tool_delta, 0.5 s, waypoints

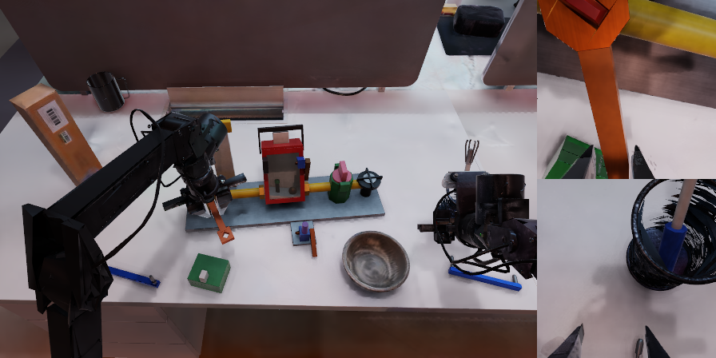R 342 598 363, 11 79 61, 99 -8 -8, 35. L -138 614 413, 6 100 4, 94 -7 35, 15. Camera 707, -3 77 63, 100 4 0

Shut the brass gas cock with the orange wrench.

R570374519520549492501 L513451499508499562485
